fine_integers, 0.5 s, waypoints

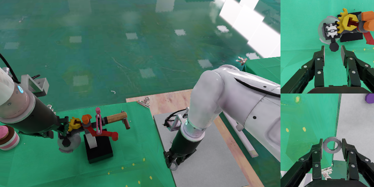R 413 -271 90, -5 4 -100, 7 -100 -5, 37. L 512 111 266, 26 -4 -96, 3 -100 5, 32. Camera 220 -48 763, 63 -19 -75, -20 -98 7
41303,-27075,9003,-30951,-1074,724,3720,51243,11079,26619,30705,515,4068,3190

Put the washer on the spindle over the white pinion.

40395,-17136,17418,-30063,-2468,1329,2396,47630,10336,26667,30132,6231,1835,5432
